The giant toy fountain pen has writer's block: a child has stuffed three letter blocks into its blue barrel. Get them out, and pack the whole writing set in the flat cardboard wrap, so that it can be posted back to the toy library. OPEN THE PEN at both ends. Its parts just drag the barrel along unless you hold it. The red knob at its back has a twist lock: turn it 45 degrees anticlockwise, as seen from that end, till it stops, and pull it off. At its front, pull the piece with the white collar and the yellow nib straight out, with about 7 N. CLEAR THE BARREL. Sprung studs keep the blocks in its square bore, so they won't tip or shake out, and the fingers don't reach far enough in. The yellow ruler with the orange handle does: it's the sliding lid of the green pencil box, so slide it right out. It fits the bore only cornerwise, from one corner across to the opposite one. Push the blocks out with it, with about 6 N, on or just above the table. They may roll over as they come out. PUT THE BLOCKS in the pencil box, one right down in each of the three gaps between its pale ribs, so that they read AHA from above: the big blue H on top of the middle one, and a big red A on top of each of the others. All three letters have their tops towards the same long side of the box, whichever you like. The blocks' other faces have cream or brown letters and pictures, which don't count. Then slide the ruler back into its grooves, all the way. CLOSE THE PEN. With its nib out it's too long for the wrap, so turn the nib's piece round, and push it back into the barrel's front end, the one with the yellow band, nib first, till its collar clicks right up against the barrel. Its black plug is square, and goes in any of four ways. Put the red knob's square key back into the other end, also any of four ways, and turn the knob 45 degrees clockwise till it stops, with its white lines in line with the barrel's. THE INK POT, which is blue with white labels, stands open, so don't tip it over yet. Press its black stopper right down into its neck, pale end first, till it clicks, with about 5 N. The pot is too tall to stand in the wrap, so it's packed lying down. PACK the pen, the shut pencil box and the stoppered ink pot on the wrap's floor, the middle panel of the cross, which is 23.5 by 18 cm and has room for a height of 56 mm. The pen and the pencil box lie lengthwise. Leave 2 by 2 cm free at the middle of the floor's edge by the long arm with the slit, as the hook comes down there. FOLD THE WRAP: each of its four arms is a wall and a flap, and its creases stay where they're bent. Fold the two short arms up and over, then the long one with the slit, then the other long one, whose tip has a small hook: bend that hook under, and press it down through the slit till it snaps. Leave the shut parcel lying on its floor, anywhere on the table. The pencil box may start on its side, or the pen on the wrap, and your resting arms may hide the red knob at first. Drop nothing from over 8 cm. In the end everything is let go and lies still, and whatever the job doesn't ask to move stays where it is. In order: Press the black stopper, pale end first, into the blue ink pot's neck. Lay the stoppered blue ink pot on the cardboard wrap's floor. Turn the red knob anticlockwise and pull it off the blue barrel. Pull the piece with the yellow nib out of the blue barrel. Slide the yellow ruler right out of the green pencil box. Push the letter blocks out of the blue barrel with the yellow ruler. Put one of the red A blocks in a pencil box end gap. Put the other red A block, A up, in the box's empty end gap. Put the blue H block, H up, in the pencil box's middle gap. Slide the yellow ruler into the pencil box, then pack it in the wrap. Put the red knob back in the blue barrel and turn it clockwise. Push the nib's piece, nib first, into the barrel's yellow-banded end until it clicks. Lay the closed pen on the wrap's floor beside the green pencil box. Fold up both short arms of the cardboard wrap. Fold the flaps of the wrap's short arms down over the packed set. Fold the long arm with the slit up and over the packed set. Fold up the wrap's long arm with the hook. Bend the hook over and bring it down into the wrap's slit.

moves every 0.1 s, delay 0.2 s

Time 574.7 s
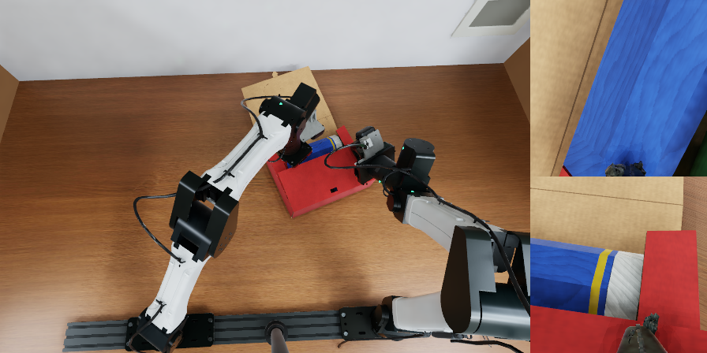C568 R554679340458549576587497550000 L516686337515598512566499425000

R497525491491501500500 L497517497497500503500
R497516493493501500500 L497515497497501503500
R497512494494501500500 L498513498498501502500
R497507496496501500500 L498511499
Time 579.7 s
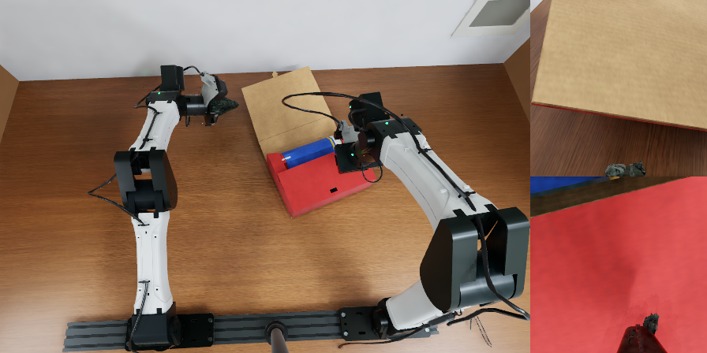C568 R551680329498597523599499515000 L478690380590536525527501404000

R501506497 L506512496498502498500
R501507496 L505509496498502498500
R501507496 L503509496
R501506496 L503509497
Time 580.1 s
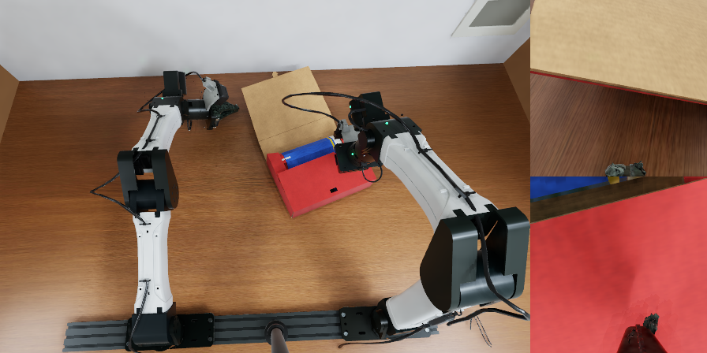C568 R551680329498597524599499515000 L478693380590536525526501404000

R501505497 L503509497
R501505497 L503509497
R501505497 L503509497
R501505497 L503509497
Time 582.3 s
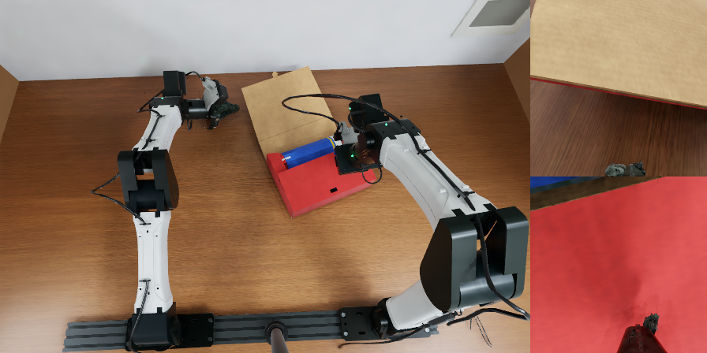C568 R551681328498597522599499515000 L478692380591534525526502403000

R500502500 L503515496497501500500
R501502500 L502510497
R500502500 L502507498
R500502500 L502506499
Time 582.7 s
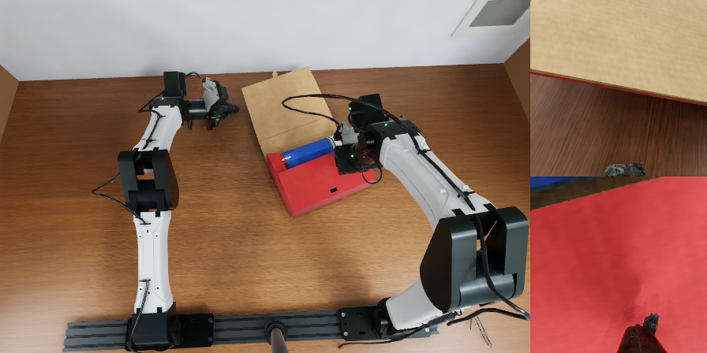C568 R551681328498597522599499515000 L478693379591535524526499403000

R501502500 L502507499
R501502500 L502509498
R500502500 L502510498
R500502500 L502510498
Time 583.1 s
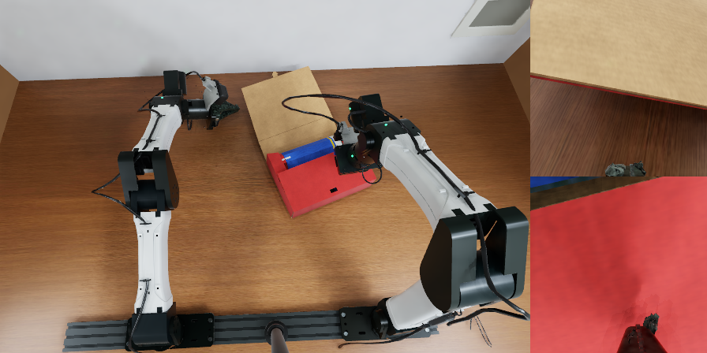C568 R551681328498597522599499515000 L478692380591535524526499403000

R501502500 L502510498
R501502500 L502510498
R500502500 L502510498
R500502500 L502510498
R501502500 L502510498
R501502500 L502510498
R501502500 L502508498
R501502500 L502506498
R500502500 L502505499
R500502500 L502505499
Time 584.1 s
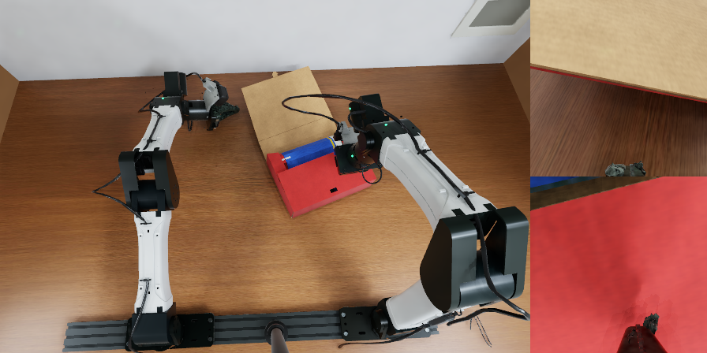C568 R551681328498597522599499515000 L478693379591535524526499403000

L502505499
L502506498
L502506498
R500502500 L502506498
L502506498
L502506498
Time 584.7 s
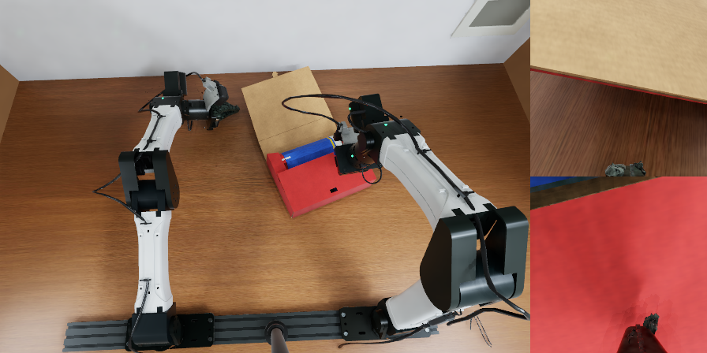C568 R551681328498597522599499515000 L478693380591535524526499403000

L502506498
L503509497
L504511496500501499500
L503511495
L503512493
L503509494
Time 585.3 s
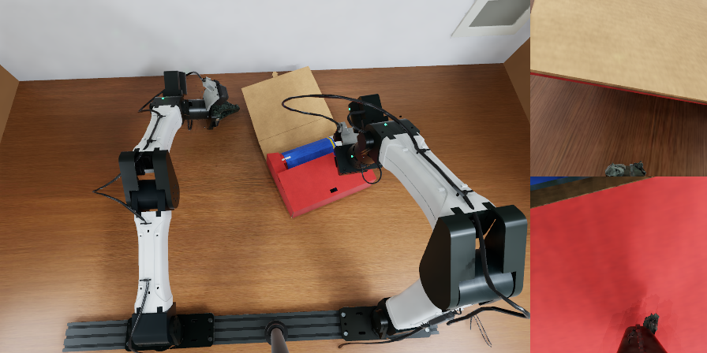C568 R551682328498598522599499515000 L478694380591534524525501403000

L503507495
L502505496
L501502498
L501502498
L501502499
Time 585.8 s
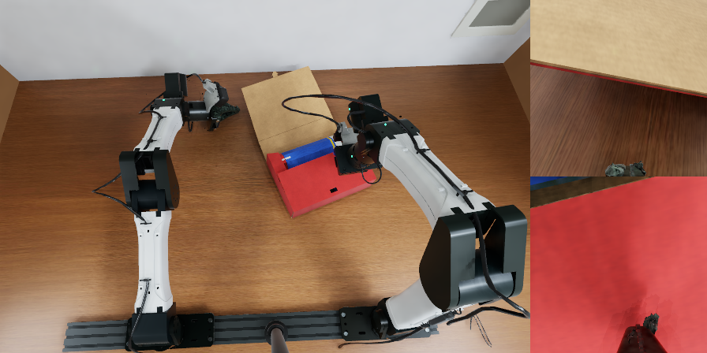C568 R551682328498598522599499515000 L478694379591534523525499403000

L501502500
L501502499
L501502499
L501503499
L501502499
L501503499
L501502499
L501503499
L501503499
L501503499
L501502499
R501508497498500500500 L501503499
R501516495497500500500 L501503499
R502518491495500499500 L509502502
R502518486493501499500 L517502504
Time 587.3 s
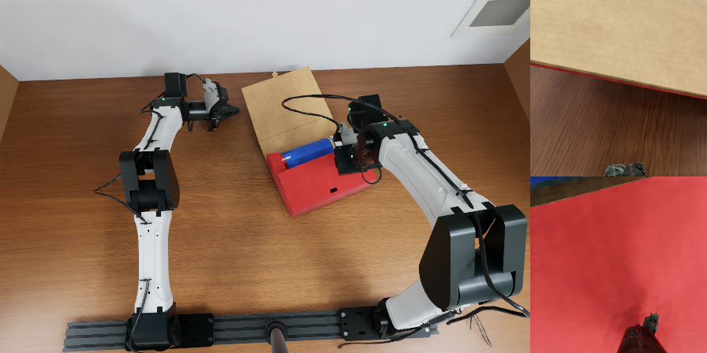C568 R551683328498598522599499516000 L478694379591534523525499403000

R503517486494501499500 L524502506
R502516487494501499500 L527503507
R502515487494501499500 L521495504497499501500
R502514488494501499500 L515487502497498502500
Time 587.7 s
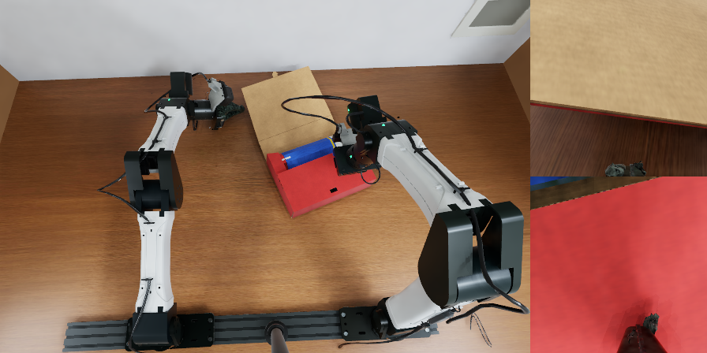C568 R551683328498598521599499516000 L485693380592533522522502403000

R502514488494501500500 L509477500498497502500
R502514488494501500500 L508466499499496502500
R502514488495501499500 L510455495500497502500
R502514488495501499500 L513444492502498501500
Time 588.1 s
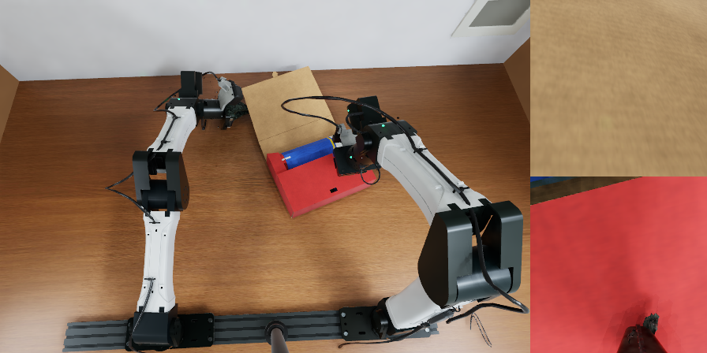C568 R551684328498598521599499516000 L489694379592534520523497403000

R502514488494501499500 L518437489504499500500
R502513488494500500500 L521436485504500499500
R502513489495500500500 L521439481503500499500
R502512489495501499500 L520444478
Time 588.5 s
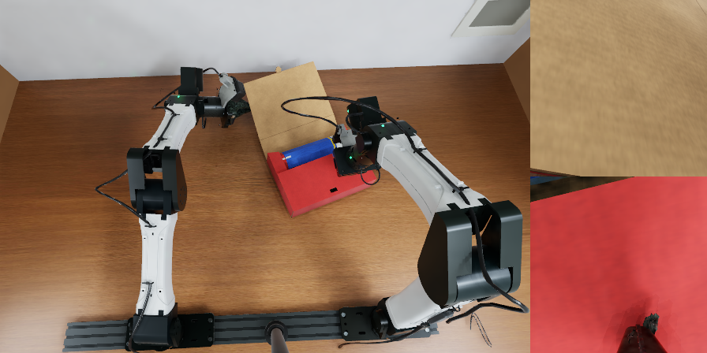C568 R551684328498598520599499516000 L491685377591536522525497403000

R501511489495500499500 L520449474
R501511489495500500500 L520451471
R501511489495500500500 L520453468
R501511489495500500500 L521455466
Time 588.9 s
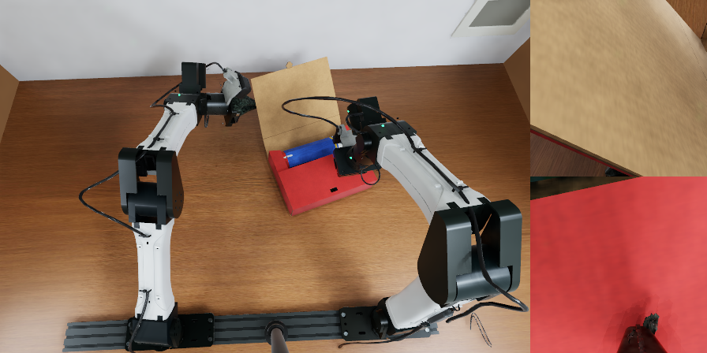C568 R551684328498598520599498515000 L495675371590536523526497403000

R501511489495500500500 L520459468
R501511489496500500500 L518464470
R500510489496500500500 L517469471
R501511489495500500500 L516472472
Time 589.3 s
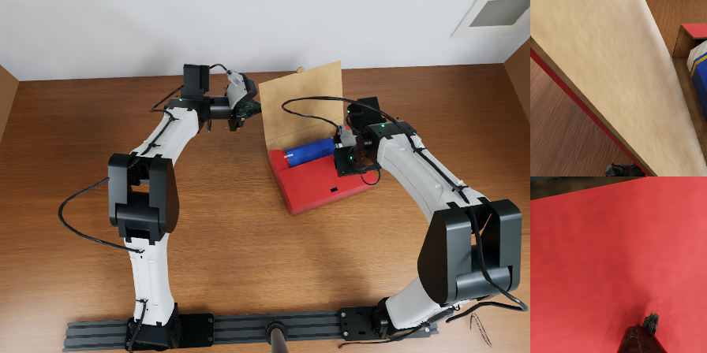C568 R551684328498598520599498515000 L499668363591536523525498403000

R500510489495500500500 L517474471
R500510489495500500500 L517475471
R501510489496500500500 L516476471
R500510489496500500500 L515477472
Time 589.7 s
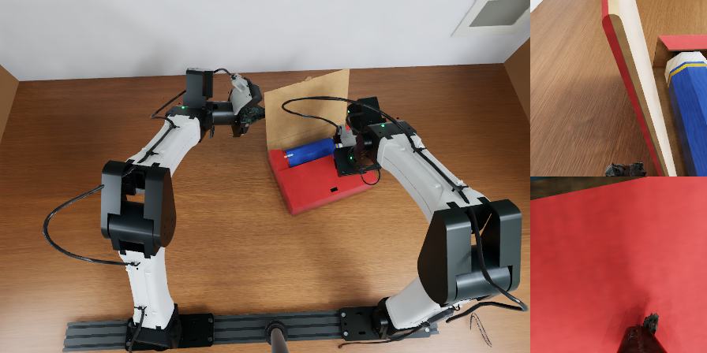C568 R551684328498598520599498515000 L502665356591536523525498403000

R500510489495500500500 L512480478
R500508492497500500500 L510481479
R500505494498500500500 L509482480
R499504496499500500500 L508483480
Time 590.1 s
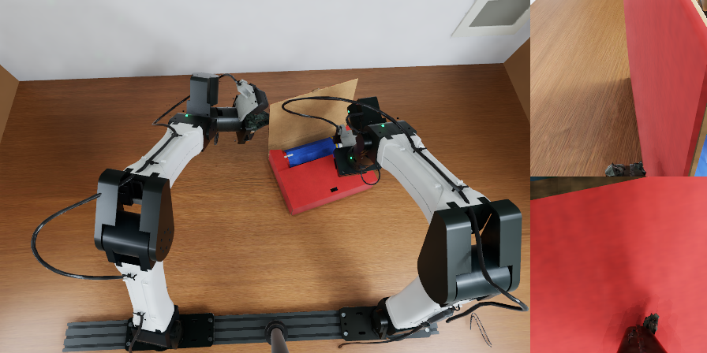C568 R551684328498598520599498515000 L505663351591535522525498403000

R500504496 L507483484
R499501497 L506484488
R499498498500500500500 L504485490
R499495499501500500500 L503486491
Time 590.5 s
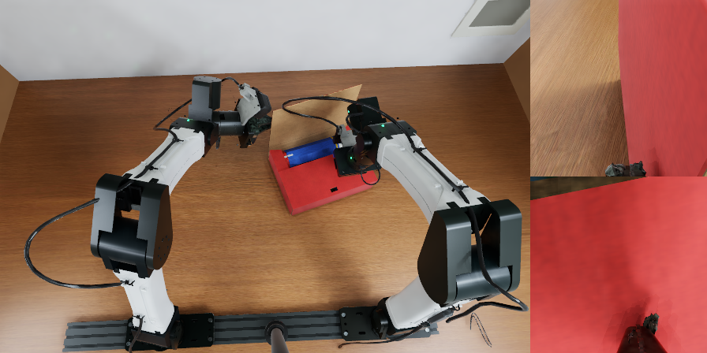C568 R551684328498598520599498515000 L506662348591536522525498403000

R499493501 L503486491
R499492501502500501500 L503486491
R498492501 L503486491
R498492502 L503486491
R499492501 L503487493
R499492501 L501492497
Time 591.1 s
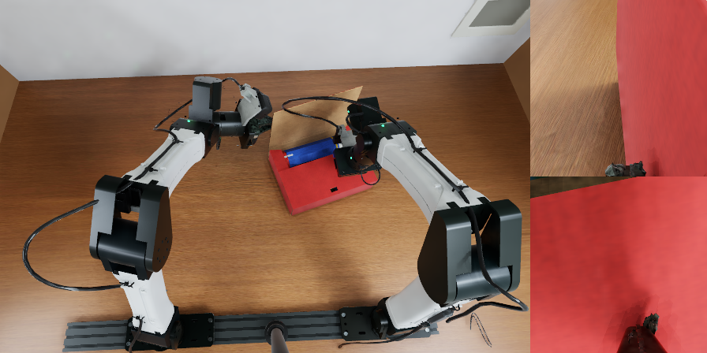C568 R552684328498598520599498515000 L507660347591535522525498403000

R499492501
R499492502 L498503501
R499492501 L498504501
R499492501 L498504501
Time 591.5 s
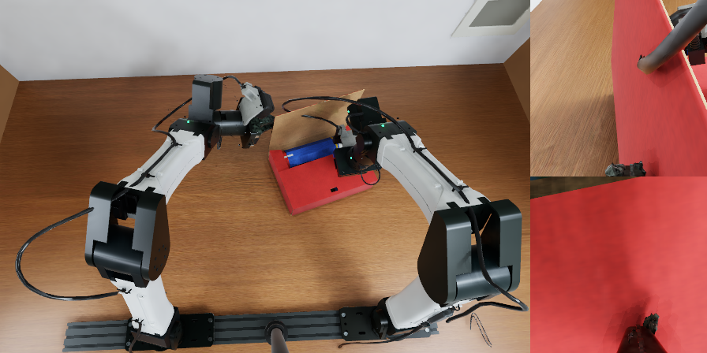C568 R552684328498598520599498515000 L508657346591534523524500403000

R499492501 L498504501
R499492501 L498504501
R499492501 L498504501
R499492502 L498504501
R499492501 L498504501
R499492501 L498503501
R499492502 L498503501
R499492502 L499502501
R498476501 L499502501
R497460501503499502500 L499502501
R494452505512496504500 L499502501
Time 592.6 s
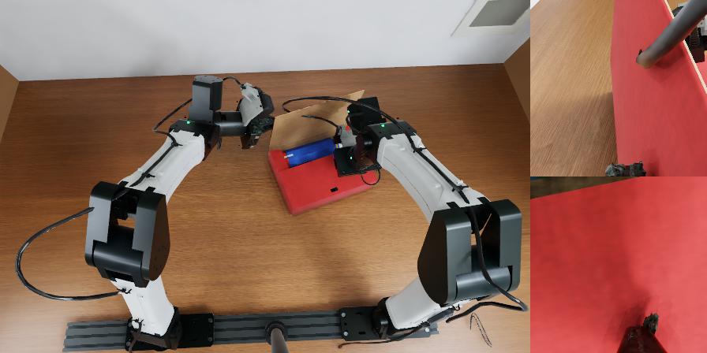C568 R552684326499598518599498515000 L508657346591534523524499403000

R491450508521493507500 L499502501
R489450507525492509500 L499501501
R490456500522491509500 L499501501
R490460499520491509500 L499501501
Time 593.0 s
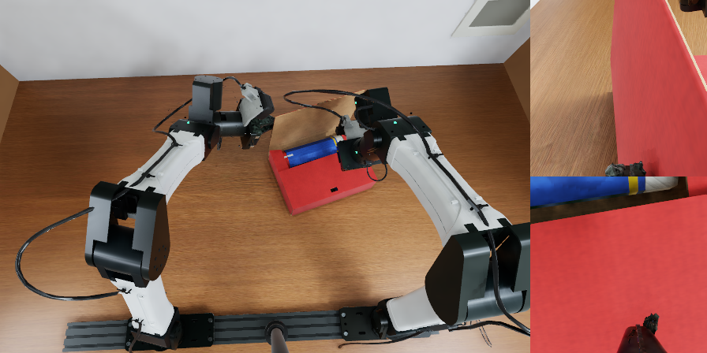C568 R550669330493593535598500520000 L508658346591534523524499403000

R489461500521491509500 L499501501
R486461501521490509500 L499501501
R484462502521490509500 L499501501
R476463507521490509500 L499501501
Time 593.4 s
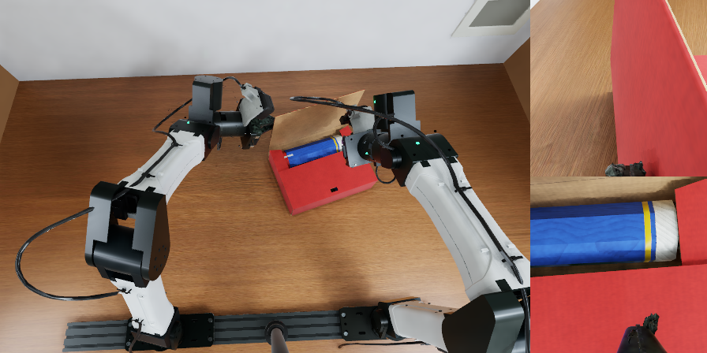C568 R547655333481580557596502528000 L508658346591534523524499403000

R469465509520489510500 L499501501
R466474514518489509500 L499501501
R462482516516488509500 L499501501
R464484516515489509500 L499501501
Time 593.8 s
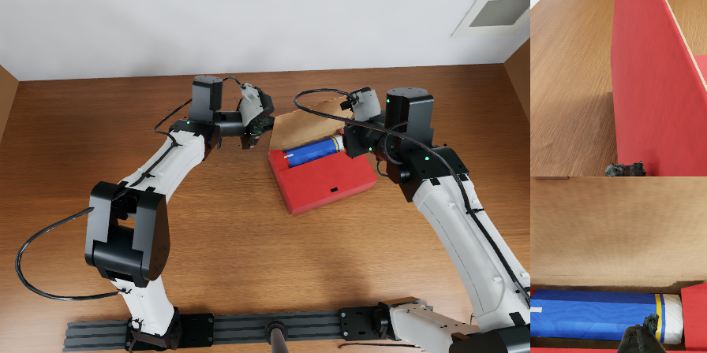C568 R540642340469559575593502537000 L508658346591534523524499403000

R466488516514490508500
R471493515510492506500 L499501501
R475494516507494505500
R481504514502496504500
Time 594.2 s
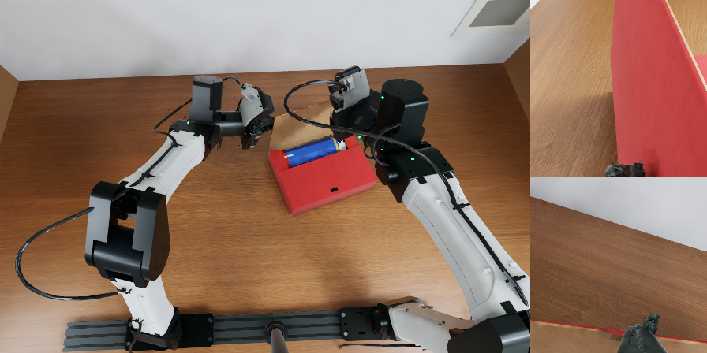C568 R531632348458537583589498546000 L508658346591535523524499403000

R485507514500497503500
R491499508
R495491503501499502500
R496486500503500502500
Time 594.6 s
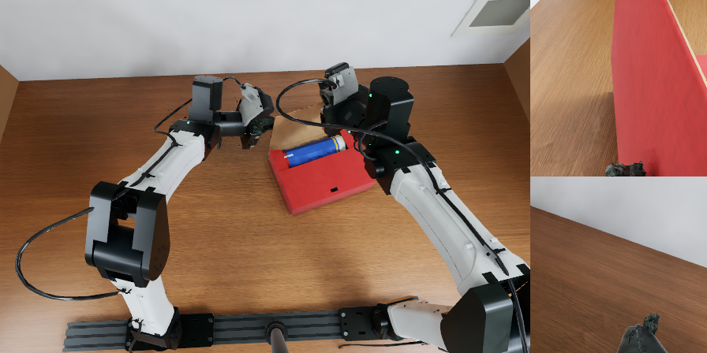C568 R528637352456538582588499548000 L508658346591535523524499403000

R496487500503500502500
R496488500502500502500
R496488500502500502500
R496488500502500502500
R496488500502500502500
R496487500502500502500
R496488500502500502500
R496487500502500502500
R496488500502500502500
R496487500502500502500
R496488500502500502500
R496488500502500502500
R495484500503500503500
R494481500504499504500
R494481500504499504500
R494482500503500504500
R494483499503500503500
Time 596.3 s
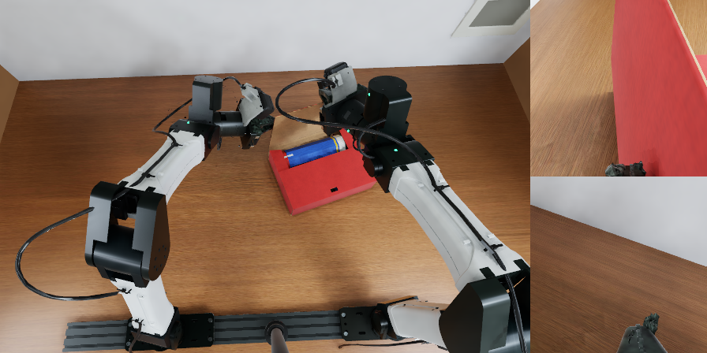C568 R528636353456537582588499548000 L508658346591535523524499403000

R494483499503499503500
R495486499502500503500
R496489499502500502500
R497489500
R497489500
R497489499
R497489499
R497489499
R497489499
R497489499
R497490500
R497490500
R497490499
R497490499
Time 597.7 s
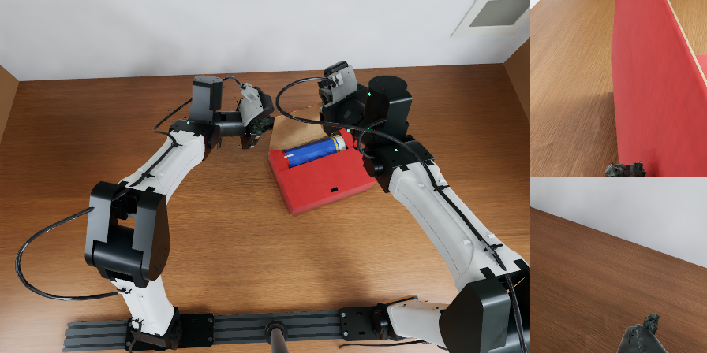C568 R528636353456537582588499547000 L508658346591535523525499403000

R497491499
R497491499
R497491500
R498491500
R498491500
R498491500
R498491500
R496486499503499501500
R495483498503499502500
R496486498503499501500
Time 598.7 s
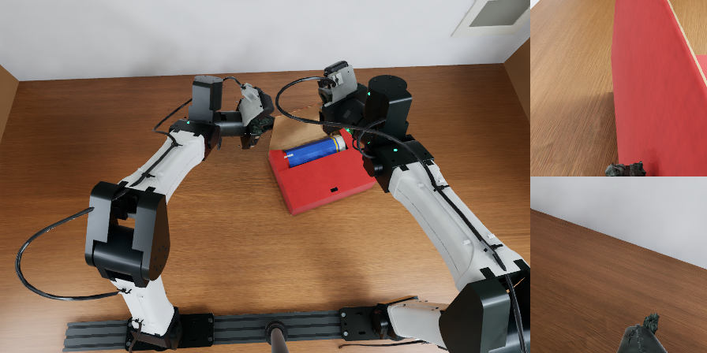C568 R528635353456536582588499548000 L508658346591535523525499403000

R498490498
R499495498
R499496498
R500499499500500500500
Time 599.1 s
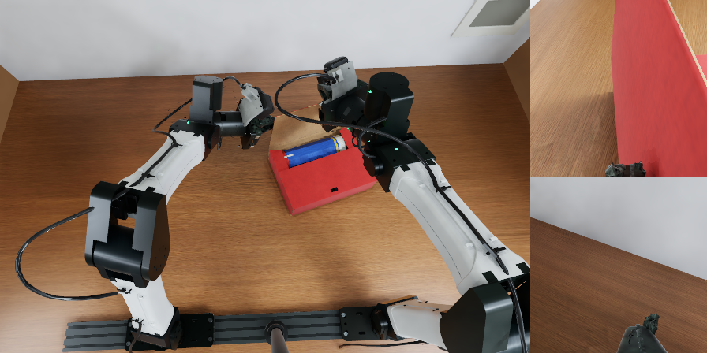C568 R527632353455534583588499548000 L508658346591535523525499403000

R501502499
R502505499499500500500
R502505499
R502506499
R502506499
R502506499
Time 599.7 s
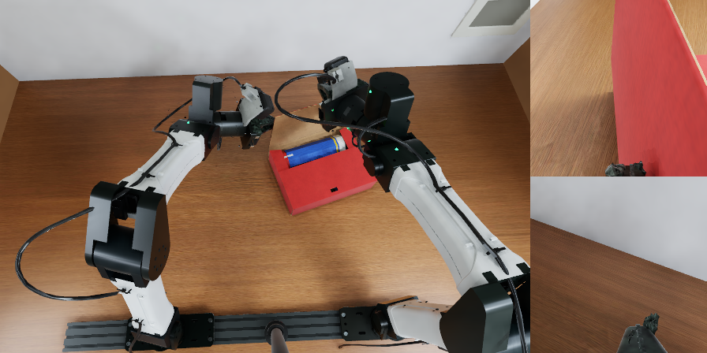C568 R527632353455533583588499548000 L508658346591535523525499403000

R502506499
R502506499
R501506499
R500506498
R500506498
R501506498
R501506499
R501506499
R500506498
R500506498
R501515498497500499500
R501523497496500499500
R501529497494500499500
R502531496493500498500
R503529495494500499500
R503529493494500499500
R503529491494500499500
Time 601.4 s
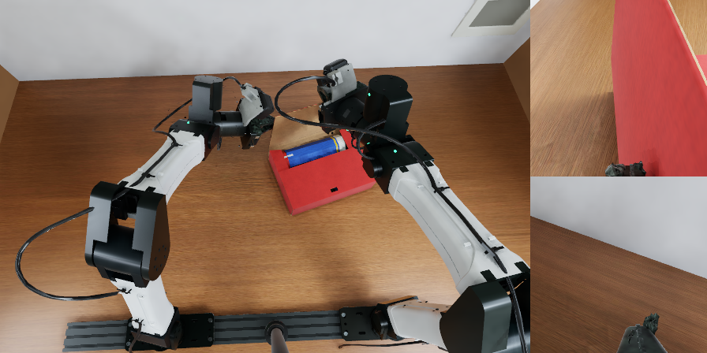C568 R527634353455534583588499548000 L508658346591535523525499403000

R503525491495500499500
R502521492497500499500
R502519493497500499500
R503520493496500499500
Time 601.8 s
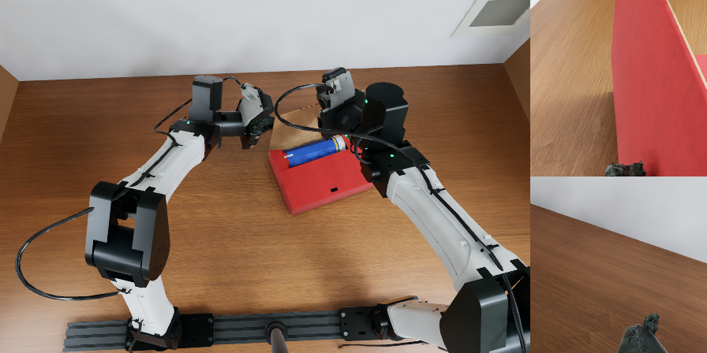C568 R527639351455535582588500548000 L507658346591535523525499403000

R503520494496500499500
R502518495497500499500
R502516495497500499500
R502515495497500499500
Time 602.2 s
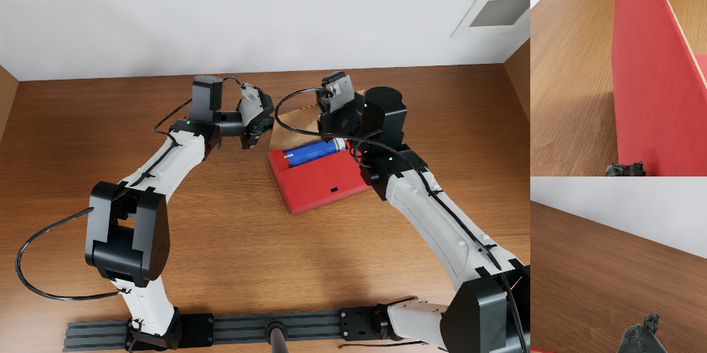C568 R527640351455536582588500548000 L507658346591535523525499403000

R502515495497500499500
R502515495497500499500
R502515495496500499500
R502514495496500499500
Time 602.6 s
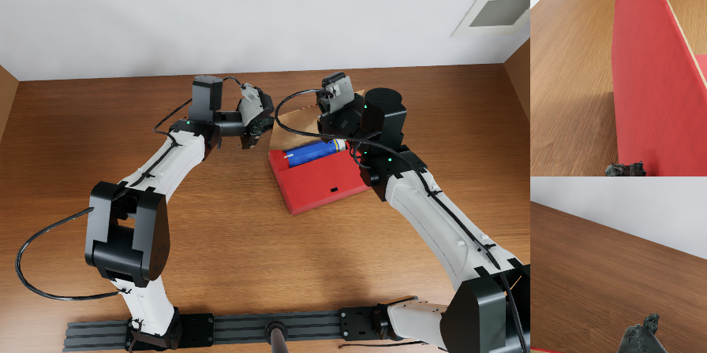C568 R527641351455535582588500548000 L507658346591535523525499403000

R502514496496500499500
R502514496496500499500
R502514496497500499500
R502514496497500499500
R502514495496500499500
R502514495496500499500
R502514496496500499500
R502514496497500499500
R501490497501500500500
R501466499505500501500
R503470493504500501500
R505476487504500501500
R509493473
R513507464
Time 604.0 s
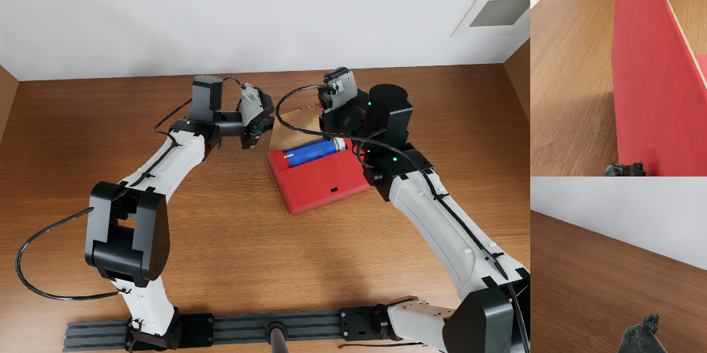C568 R528633349455531584588498548000 L507658346591535523525499403000

R514518462496500499500
R513527464493498496500
R510534464491496494500
R509538462491494493500
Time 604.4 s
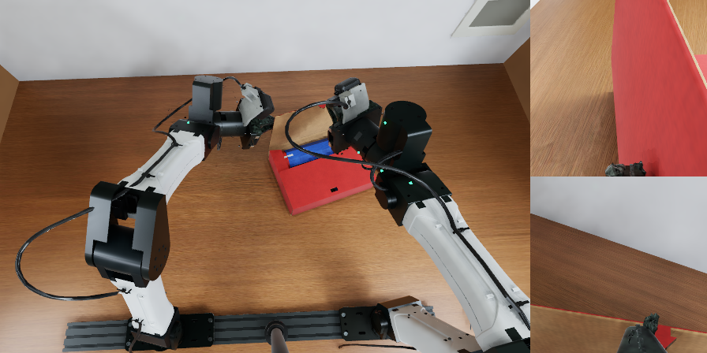C568 R531632338455531584588499548000 L507658346591535523525499403000

R506530472494495494500
R505530472494494494500
R505535468493493493500
R507541462491493492500
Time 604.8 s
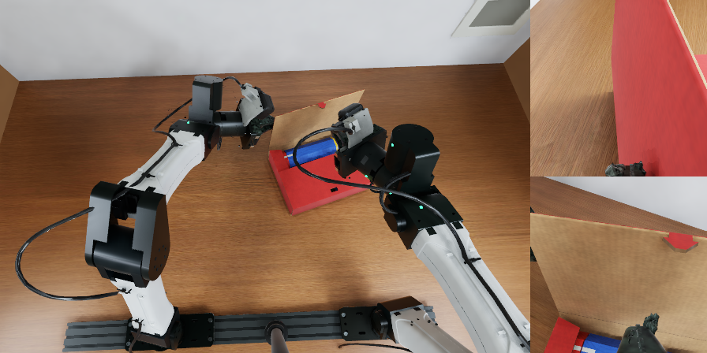C568 R533638328453538580585498552000 L507658346591535523525499403000

R505532471494494493500
R504530472494494493500
R505534468493493493500
R506540462492492492500
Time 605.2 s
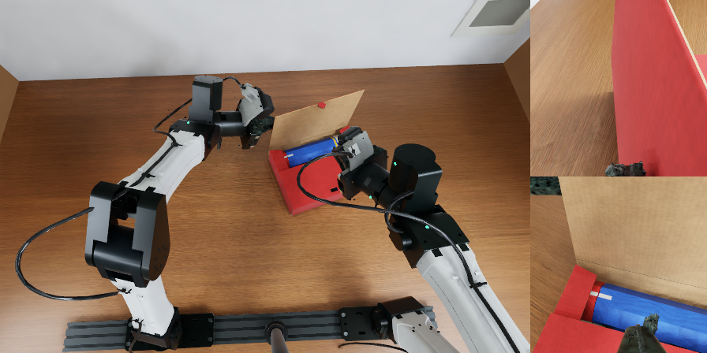C568 R534645318451545574582497556000 L507658346591535523525499403000

R505532471494494494500
R504532472494493494500
R504536469492493493500
R505542463491492492500
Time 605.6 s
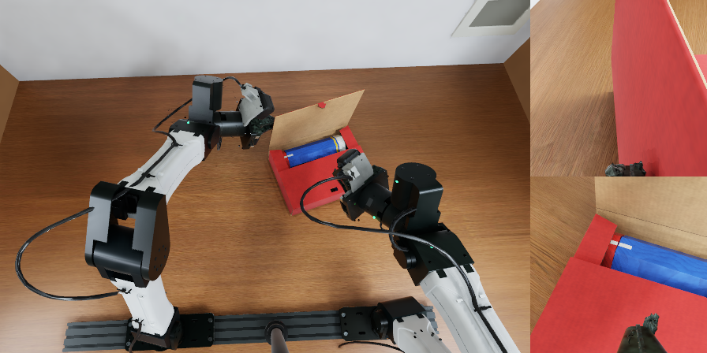C568 R535652309450552569579496561000 L507658346591535523525499403000

R504534472494493494500
R503538482493493494500
R502547487490492493500
R502558487488491492500
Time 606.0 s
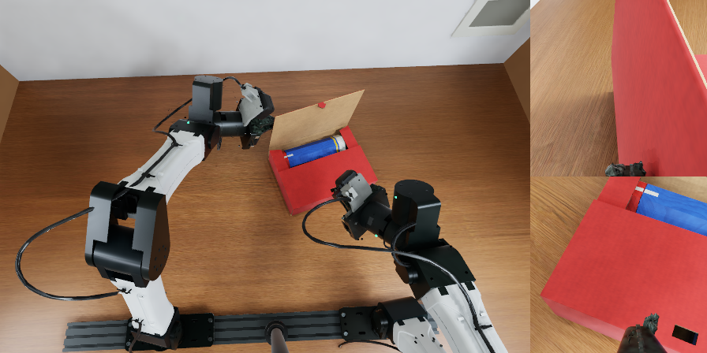C568 R537660301449558563575495565000 L507658346591535523525499403000

R501550489490492493500
R501547491490492493500
R500543494492492493500
R501540493492493494500
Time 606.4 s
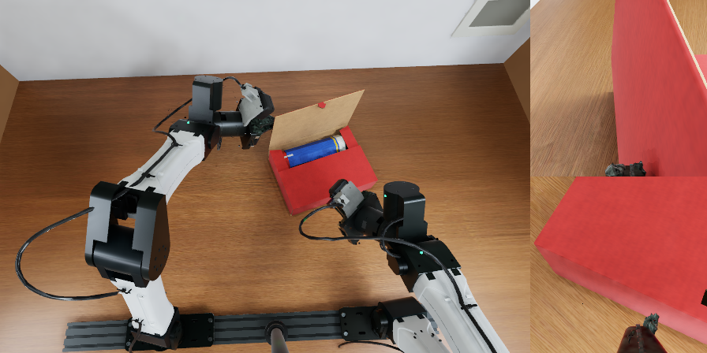C568 R537673299449567554571496570000 L507658346591535523525499403000

R499538491493494496500
R497533493495495498500
R496533492494496499500
R498528489494497499500
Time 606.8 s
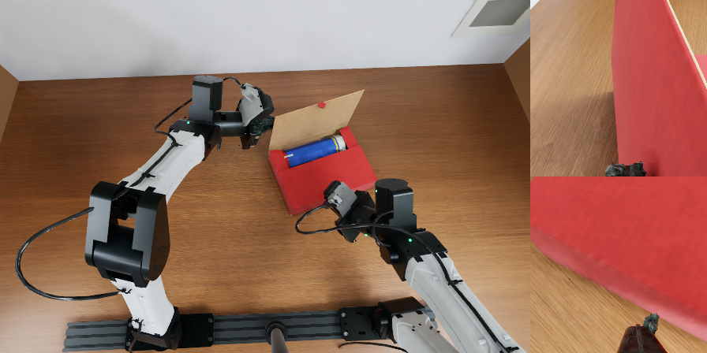C568 R537680301450570551568495573000 L507658346591535523525499403000

R498525489495497499500
R498523490495498499500
R498525490494498498500
R499525490494498498500
